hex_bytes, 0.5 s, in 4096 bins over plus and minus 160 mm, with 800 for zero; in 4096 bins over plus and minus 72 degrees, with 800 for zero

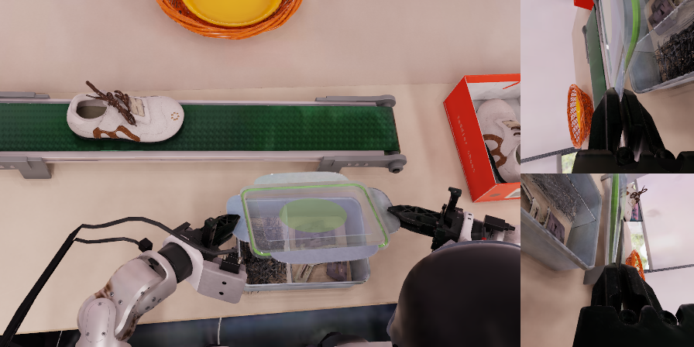R 287 732 273, -91 22 34, -6 -90 42, 2. L 50 721 246, 66 39 64, -12 90 -43, 2. Camera 852, 11 91 40, 99 -12 0

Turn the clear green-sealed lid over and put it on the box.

7D167D86A7657BC694FFF7A79118688D27E895FFFF
